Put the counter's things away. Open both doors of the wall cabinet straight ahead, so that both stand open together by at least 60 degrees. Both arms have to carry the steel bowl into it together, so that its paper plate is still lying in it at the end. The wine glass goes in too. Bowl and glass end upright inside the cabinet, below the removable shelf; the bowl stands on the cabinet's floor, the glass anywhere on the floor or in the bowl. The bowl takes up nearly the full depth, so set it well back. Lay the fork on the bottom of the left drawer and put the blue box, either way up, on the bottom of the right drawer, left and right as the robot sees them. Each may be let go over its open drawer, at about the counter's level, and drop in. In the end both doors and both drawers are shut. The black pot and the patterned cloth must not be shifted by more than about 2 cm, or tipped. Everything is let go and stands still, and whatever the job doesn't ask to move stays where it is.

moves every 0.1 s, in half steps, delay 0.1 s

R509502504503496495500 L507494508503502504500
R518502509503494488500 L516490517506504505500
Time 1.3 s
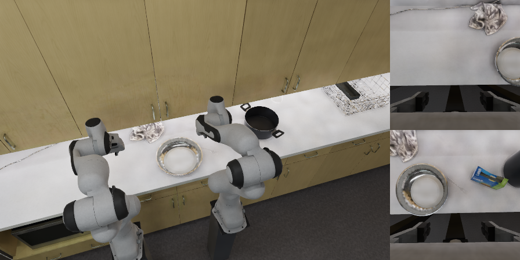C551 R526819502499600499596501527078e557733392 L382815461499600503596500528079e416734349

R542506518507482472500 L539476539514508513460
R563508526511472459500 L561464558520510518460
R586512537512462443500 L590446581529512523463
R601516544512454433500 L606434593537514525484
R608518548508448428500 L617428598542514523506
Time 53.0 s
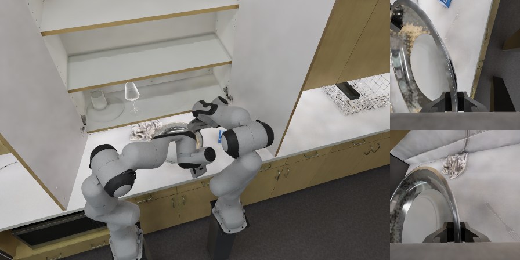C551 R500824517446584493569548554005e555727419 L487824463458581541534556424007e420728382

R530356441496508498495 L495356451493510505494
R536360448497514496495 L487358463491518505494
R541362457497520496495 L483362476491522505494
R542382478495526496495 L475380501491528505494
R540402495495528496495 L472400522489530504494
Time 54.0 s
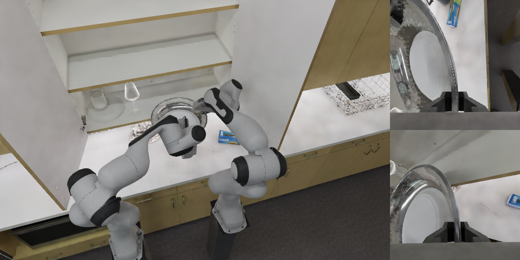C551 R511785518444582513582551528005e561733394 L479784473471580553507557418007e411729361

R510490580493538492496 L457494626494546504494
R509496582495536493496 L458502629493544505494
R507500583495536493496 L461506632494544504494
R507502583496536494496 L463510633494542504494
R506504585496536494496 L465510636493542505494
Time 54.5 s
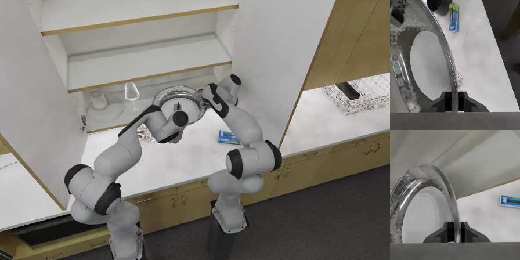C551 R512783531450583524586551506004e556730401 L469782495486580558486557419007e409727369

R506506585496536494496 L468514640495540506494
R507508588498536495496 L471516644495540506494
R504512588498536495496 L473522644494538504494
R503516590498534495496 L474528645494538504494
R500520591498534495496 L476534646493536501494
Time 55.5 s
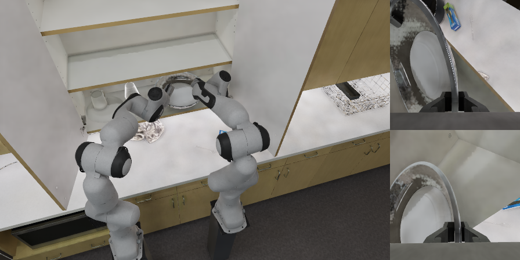C551 R509789554462584540581550471004e548726419 L456787537507580560454556431007e412728399

R501530554501510494496 L497546572496516500494
R501528540501506494496 L499546553496512500494
R500526531501504494496 L501544536496508500494
R499522524 L502540528496508498494
R501514521 L502532523498506499494
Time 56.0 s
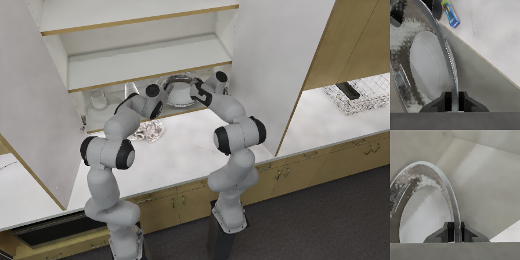C551 R508795560465584541580550466004e546726427 L454793546510580559450555433007e413731408

R502506519 L504526520498506499494
R503502517 L505522518496506498494
R504500515 L506518516496506498494
R504500515 L506518516496506498494
R504500515 L506518516496506498494
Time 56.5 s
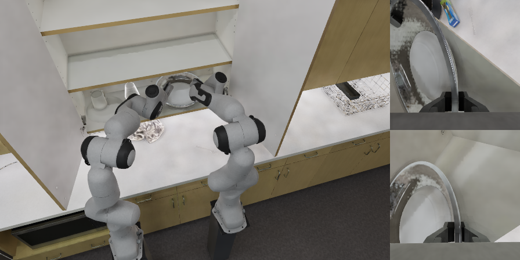C551 R508796561466584541580549466004e546726428 L454794547510580558450555433007e413732410

R504500515 L506518514
R503502512 L506514512
R501500507 L503510508
L503504504
hold
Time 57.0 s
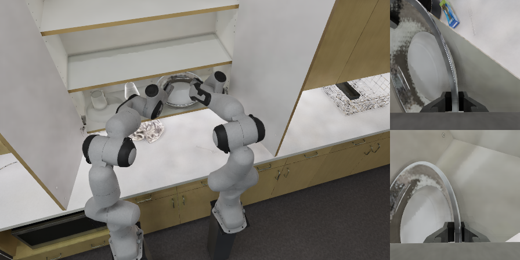C551 R508796563467585542581548466004e545726430 L454795549512581558449555434006e414733412

L500502496
R497500496 L500502496
R497500496 L500502496
R497500496 L500502496
R497500496 L500502496
R497500496 L500502496
R497500496 L500502496
R497500496 L500502496
R497500496 L500502496
R497500496 L500502496
R497500496 L500502496
R497500496 L500502496
R497500496 L500502496
R497500496 L500502496
R501500498500500500532 L501500498500500500531
R502502501500500500532 L502500501500500500531
R506490492500502500528 L501488489499500502527
R511478486500502500506 L501478480501500503506
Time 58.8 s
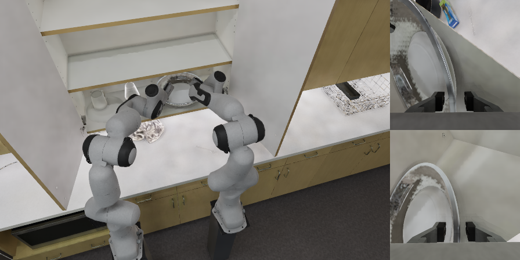C551 R508796563467585542581548466034e545726429 L454796549512581557448554434034e414732412

R522460459 L503458453497498507500
R529448434496500500500 L505442425493498510500
R546438396490498497500 L505426380488494512500
R562430366487496496500 L505416347485488513500
R577426350485496495500 L488410323482478509500
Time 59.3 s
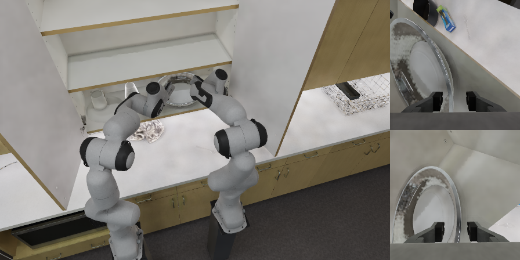C551 R509787556466585541579549464035e547727420 L456789540509585552447549431036e413730404

R584422345487496496500 L470408314481468507500
R586422348488498497465 L447408315484458501464
R586424355488500497465 L433410321484450497464
R585428361490502497480 L424412326486442491480
R584430367492502498500 L422414329487438485500
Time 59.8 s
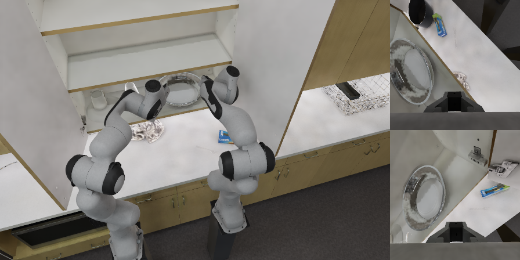C551 R523769529468589533580544460000e551732393 L449771507497592539465536413000e408727375

R584430372493502501500 L420414335490432480500
R584430376495502502500 L416416338493430479500
R585428379496504503500 L414416341494426475500
R584424381498506504500 L414418343497424474500
R584422381499506506500 L415420344500420471500
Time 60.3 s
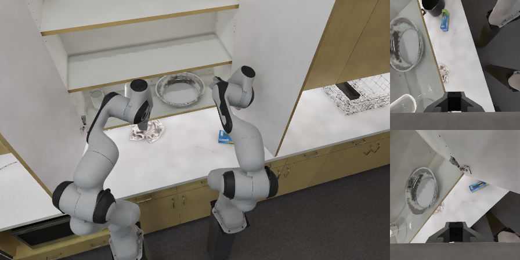C551 R537755507468589532578543455000e552742376 L435754477493595530509530405000e404732351

R584420381503506508500 L414420343502418468500
R586422382505506509500 L415422344506416465500
R588424382506508512500 L415422344508416464500
R588426382509508513500 L416422342512414461500
R589426385511508514500 L418422343513412460500
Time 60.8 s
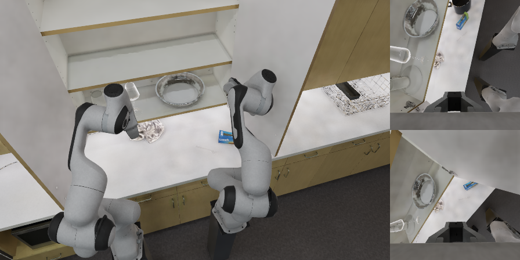C551 R551739486466586537571550451000e552752364 L421739449497596528559524423000e407744331

R590430386512508517500 L420420344516412457500e554586415
R591432389514506518500 L423420345519412456500e563584428
R594436392516504521500 L424422348524414454500
R596440398518504522500 L425424351527414453500
R600444404521502526500 L424428353531418449500
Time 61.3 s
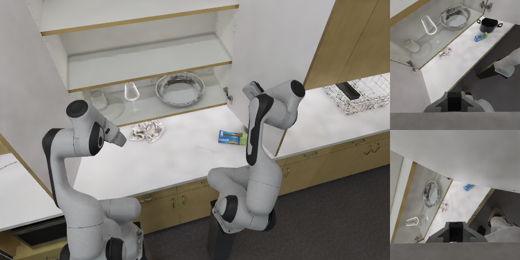C551 R565727468460579547562561451000e552760358 L409727423504592538591512461000e415757318

R602446409522502528500 L424432353533420445500
R604450417525500530500 L421436355535424441500
R604452423526498533500 L416438357538428439500
R603454434527496535500 L408442364540434435500
R606456442528496538500 L399446369542442431500
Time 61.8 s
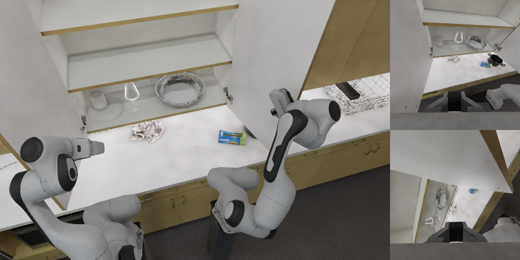C551 R586717450452561563546579459000e556766354 L394714395510577563597479510000e427771311

R600462457526494537500 L397454386541452433500
R596466471523494535500 L396460403539462437500
R588470487521494535500 L398464422538470439500
R585472499519496534500 L396464434538476440500
R585474512517498535500 L392466443538480440500
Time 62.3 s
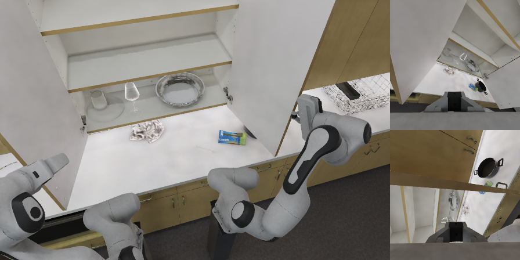C551 R603712443443541571527591469000e562769354 L377708376518554582578442521000e429776309

R587474522516498536500 L387468448536482440500
R585476536513498537500 L382468459536486440500
R583476549510496538500 L377468470534490439500
R575476565506494538500 L374468490532496438500
R569476578502494537500 L371468509529500436500
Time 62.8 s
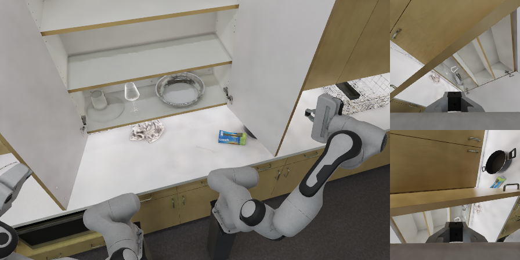C551 R616709446436523573505597474000e571768356 L359704368526525593552415508000e424777308

R551478593498490537500 L380468538523508438500
R534478605494486535500 L386470561519512438500
R511480610492482530500 L409474583512516443500
R496482609491480527500 L427480596507520448500
R492484590494484522500 L448488584501516461500
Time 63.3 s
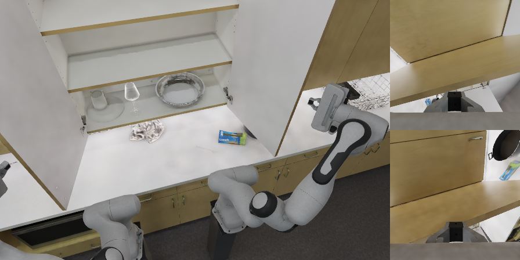C551 R618706462426513566488594469000e580764363 L343699378539502592521403493000e414773308

R494488568497488516500 L463492567500512469500
R505492540499494511500 L471496537499504479500
R512494521501498507500 L477500516499500484500
R517496510505500504500 L479502503499498488500
R518496509505500504500 L479504499501498489500
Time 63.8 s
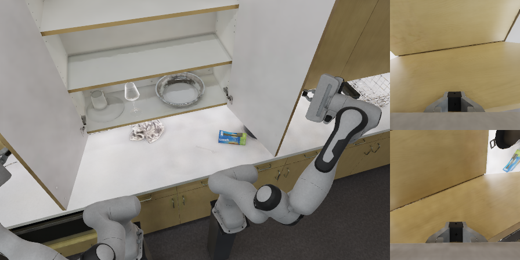C551 R616705470423512562485592464000e583761367 L341698386545498589512401492000e409769309

R517498510505500504500 L479504499500496491500
R515498510505500504500 L479504499500496491500
R514500511 L482504500499498493500
R510498511 L488502501
R505498509 L494500504
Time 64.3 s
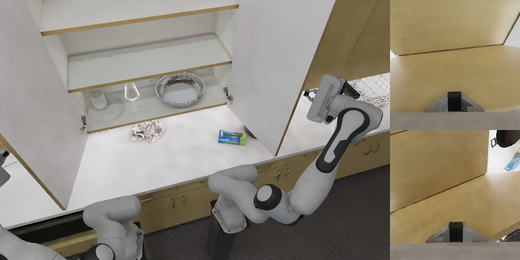C551 R618705470422509563482592465000e583761367 L339698386544496590508401492000e409769309

R501498507 L497498505
L499498506
L500498504
hold
hold
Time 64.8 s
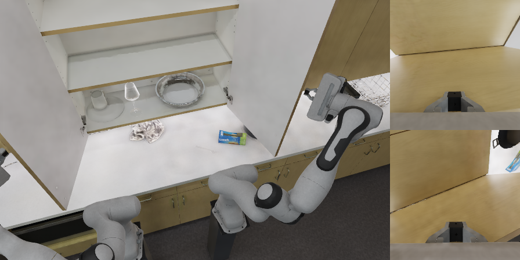C551 R618704471422509563483593466000e584760368 L338698386544497590507401493000e408769309

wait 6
R492496494 L509494500
R486490491500500504500 L517492502
R477482484 L528488502502498501500
R467478477499498506500 L536484499504496500500
R459478474499498506500 L541484498
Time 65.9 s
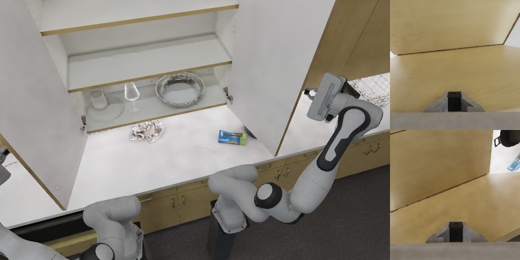C551 R617702470422507562483593467000e583760368 L340696387544496590509401491000e409769309

R454478471497498507500 L546488498503496499500
R441480465497496507500 L560492500502498501500
R429480459497494507500 L572492503503500504500
R414478452497490505500 L592488507502502505500
R401476448498490504500 L604486510502502505500
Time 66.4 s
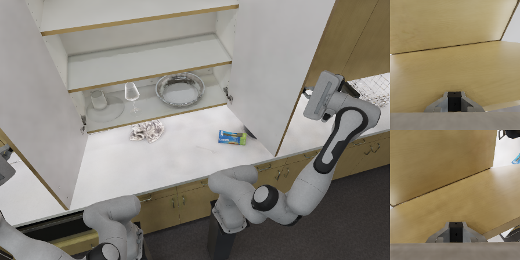C551 R609697466420505560481593468000e580761365 L350691387544496590512401490000e414769310

R386472443496488503500 L617484516502500505500
R375470442497488501500 L622484519501500507500
R367470445498488499500 L627484528501498507500
R363472447498490499500 L628486533501498507500
R360472455499490497500 L629486542501498507500
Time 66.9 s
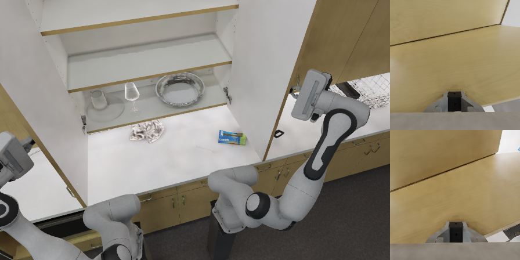C551 R589689457416505554485594469000e573763360 L371684391545498589519402489000e422771310

R358472463500492496500 L628488548501500507500
R356472471502492496500 L626490556501500507500
R355474479503492495500 L623492562501502507500
R354476485504492495500 L618494568499504506500
R354476490505492494500 L614496573499504506500
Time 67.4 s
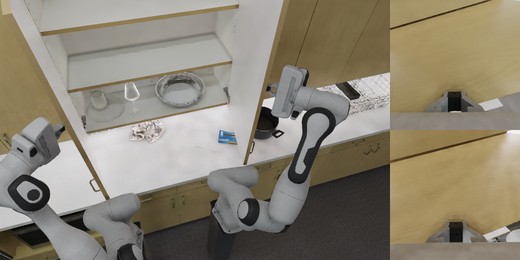C551 R566682452413507548492595471000e568765357 L393679400547501588525404487000e429772311

R356478499507492495500 L608498581497502505500
R357480507508494493500 L604498588497502505500
R358484523508496493500 L592500600
R361486535510498494500 L582500611495498502500
R367488556510500494500 L566504625493496501500
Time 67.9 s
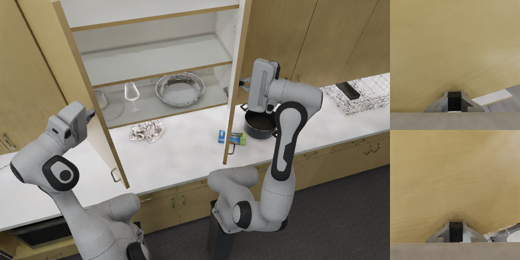C551 R537676453410509543499597477000e563763358 L417676416551504586529405487000e434769315

R372490572510502494500 L553506634490494502500
R380492589508506493500 L540508643491490500500
R384494597511508492500 L531508648493488501500
R390496604511510492500 L521506650495488502500
R394496609512512493500 L517504650496488505500e513432566
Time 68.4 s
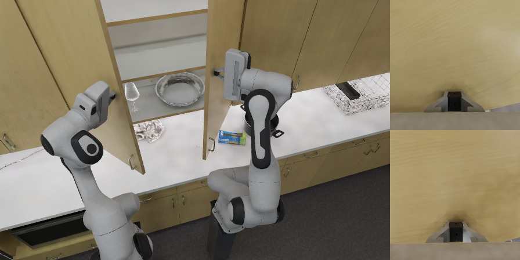C551 R514673467411510545503599484000e558756362 L428677440549508587529405493000e437761322

R401498614512514493500 L507504652496486505500
R408498618512514493500 L501504654496486505500
R416498624512516493500 L490506655496484503500
R420496628512516493500 L483506656498484504500
R429496633512518493500 L471508657499482502500
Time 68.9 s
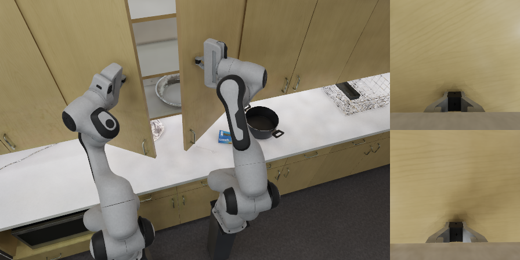C551 R498674488415509553505599491000e552746371 L430680466541511590530405498000e438750334

R435496635512518494500 L463510655499482502500
R445498638512518494500 L454512651498482499500
R451500638511518496500 L448512646498482499500
R463502631511518496500 L443510632501484498500
R470502623510516498500 L443510619501484498500e472452586
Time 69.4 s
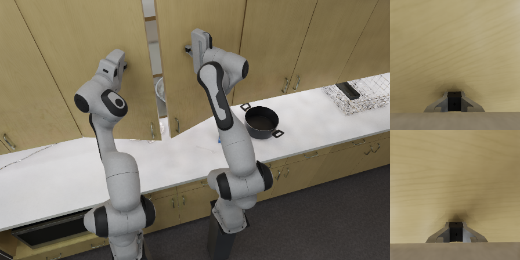C551 R489676509422508562507600496000e547738382 L426683489532513594528404503000e438741347

R478498596507512499500 L447508596501486498500e473462569
R484494574507510499500 L455504576503490499500
R488492557507508499500 L461502559502492501500
R490490544507508499500 L464500547501492503500
R490492540506508501500 L465502541501490503500
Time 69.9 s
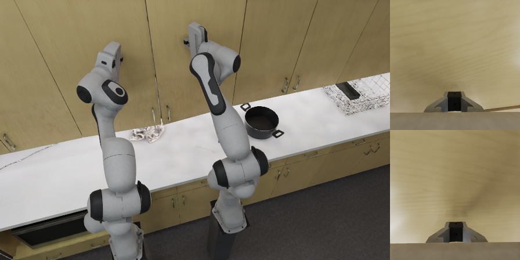C551 R488678527427506568508600499000e544732393 L418685505527511596524403505000e434734358

R491494538504508500500 L463502540503490504500
R492496536504506500500 L465504536503490504500
R493496532504506500500 L468504534501492503500
R491494522 L474504525501494503500
R491494514 L480502519500496504500
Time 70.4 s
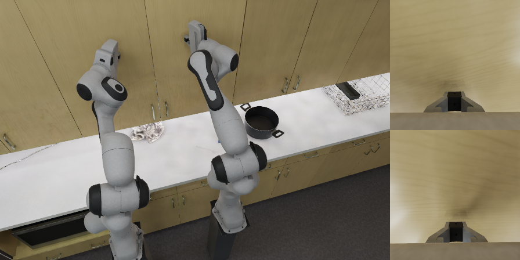C551 R488678532430505571507600500000e543731396 L415686509523511597522403505000e432733362

R488492506 L485500513502496505500
R488492501 L487500509502496505500
R488492501 L487500509502496505500
R488494501 L487502509502496505500
R490496502 L488502507
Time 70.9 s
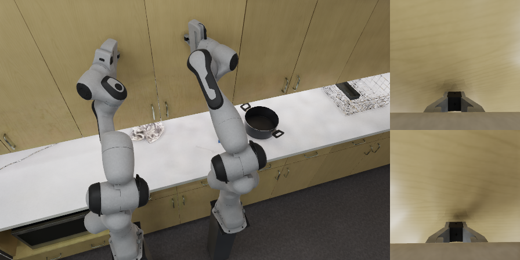C551 R487678533430505571507600501000e542731397 L413686510522510597523403505000e432733363

R494498504 L492500507
L496500503
hold
hold
hold
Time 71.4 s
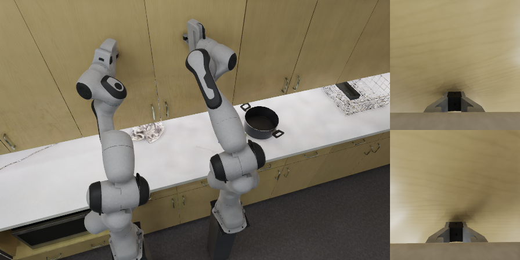C551 R487678534430504572507600501000e541731398 L412686511521510597524403505000e432732364

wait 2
R509506491496500505500 L511508492496506500500
R516512481490502511500 L519514483492510503500
R535532459477504524500 L543540456478524505500
R555552437465506536500 L564564431465536508500
R567588430451508545500 L576602408448548511530
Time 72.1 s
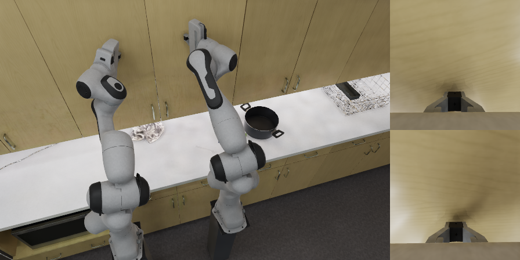C551 R488678533430503572501600497000e542731396 L416688510527515595526404508000e432733363

R569616427443506550500 L578634393436554509530
R565656438433506552540 L574664393425554508525
R562684450426504553540 L567678399421550508500
R555704464424502552532 L559688406416548513500
R549710472425502550510 L553692412413544516500
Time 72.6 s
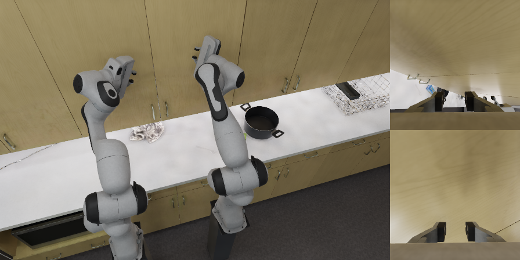C551 R501701527434508575467586461042e543738383 L433713494556554563542416534031e430734356

R542710478427504545500 L545692415413542520500
R536706480429504541500 L539688419413540525500e453478524
R531702482431506538500 L535686423414538532500e453476537
R526700484432508536500 L531684426414536536500
R523698484434508530500 L528680427417534544500
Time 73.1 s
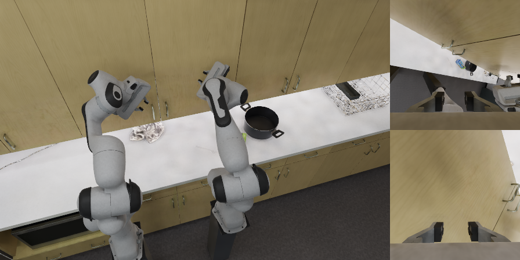C551 R508734529436522574447557437037e543741378 L441743482557581517564444552031e426732359

R522696486434510526500 L521676428418534549500
R519696487436510522500 L515670427422534556500
R520696490436512518500 L511666427426534562500
R518696491437512512500 L503662428430536566500
R517696493437512505500 L498660430435538571500
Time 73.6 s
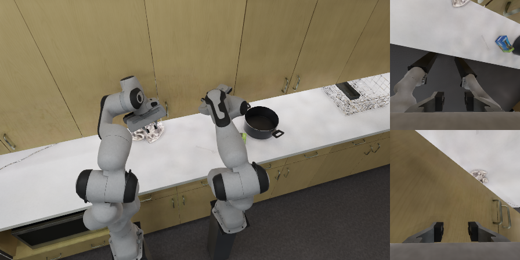C551 R513769529439540568435523428037e543739380 L446775470527590466587492548031e422728371

R514686494441510498500 L492658434440540573500
R514678494443508495500e494462577 L487658436444542575500
R512670494445506489500 L480664439452546577500
R510666494447504486500 L476668444456550578500
R507664495451502481500 L472676449464552578500
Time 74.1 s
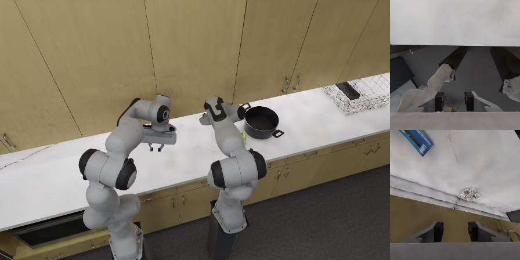C551 R517804529444563553430499428037e541732394 L447807458471573438589545512031e418729392

R507664495453498477500 L469680454472554577500
R504666495455494474500 L466686459481556575500
R502666496456488472500 L465692463490558571500
R496664503460484472500 L465696467501562567500
R494662508462478473500 L466698470509564564500
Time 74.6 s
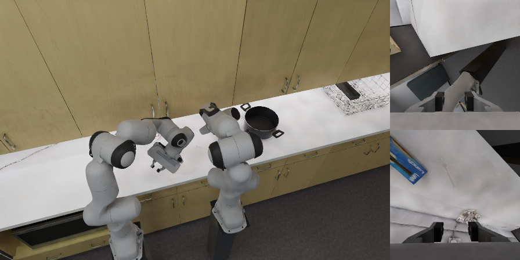C551 R518830527453580536432492427037e540728413 L444835451429547448564574479031e416736417

R489664514467474475500 L462698473519568558500
R485666517469468476500 L462696477523570553500e600636615
R480670524476462477500 L460694481531574546500e614640590
R476676526480456477500 L459690485536578540500
R476664526485458481500 L460688490541584531500
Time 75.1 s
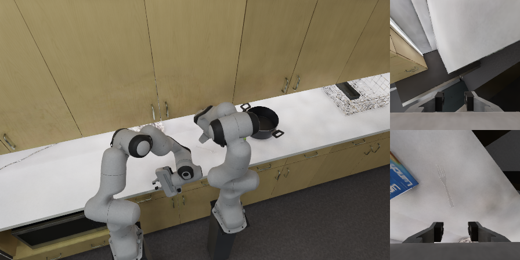C551 R516860529464592511446489416037e542730445 L439875445403523492524591466031e431761441

R477652524489460486500 L461686494542588523500
R480618519494468490500 L460682501543590512500
R483588512495476491500 L461680508542590505500e626664483
R490554506496484494500 L466656515538580499500e607646472
R494528504498488495500 L472632522534570494500
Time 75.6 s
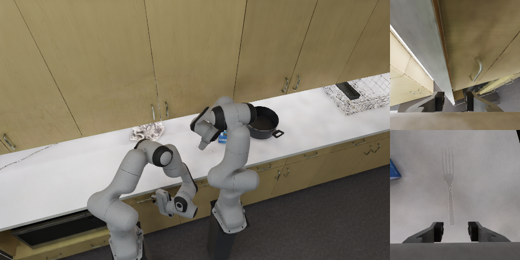C551 R513880532468595501460487409037e544739467 L432909442412513546504598479031e451787445

R497514501500492496500 L483594525528554493500
R499508497500494496500 L491566529521540493500
R501506494500494496500 L497534530516526494500
R500508491500494496500 L500514531513516495500
R500508491500494496500 L501500529513512495500
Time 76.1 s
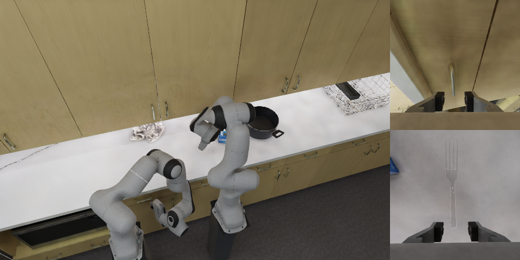C551 R513881533468595501462488408037e544740470 L429922442424511564502599485031e460802442

R499506493 L502496528511510496500
R501506494 L501496525511510496500
R503502495 L498494523510510498500
R504500495 L498494519510510498500
R504498497 L498494513507508499500
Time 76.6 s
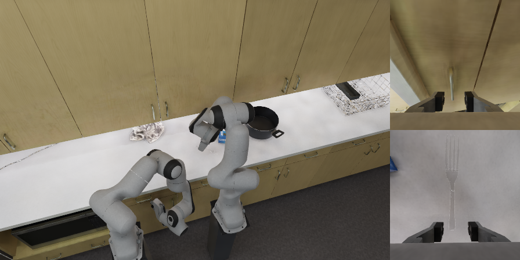C551 R513882532470595500464489407037e543741470 L429922445426510566504599488031e460802442

L502494505504506500500
L502494501
L501494498
L498494499
L496496498
